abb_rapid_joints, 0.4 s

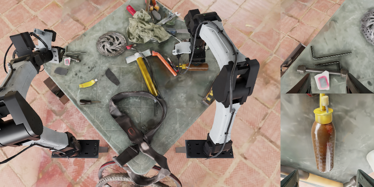R joints 12 125 113 -80 13 -74, 412 -257 113, 1 -24 -97, 100 -5 2, 67. L joints 19 95 64 -15 22 21, 438 391 146, 72 -14 -68, -19 -98 0, 43. Camera -11 6 828, 32 0 -95, 0 -100 0
T_ROB_R: MoveAbsJ [12.2,124.8,112.6,-80.2,13.5,-74.4], vmax, fine, tool0;
T_ROB_R: g_MoveTo 66.9;
T_ROB_L: MoveAbsJ [19.4,95.4,63.9,-15.5,21.6,21.1], vmax, fine, tool0;
T_ROB_L: g_MoveTo 42.8;

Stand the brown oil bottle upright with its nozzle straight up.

T_ROB_R: MoveAbsJ [12.0,127.2,112.8,-80.4,14.1,-75.7], vmax, fine, tool0;
T_ROB_R: g_MoveTo 66.3;
T_ROB_L: g_MoveTo 43.6;
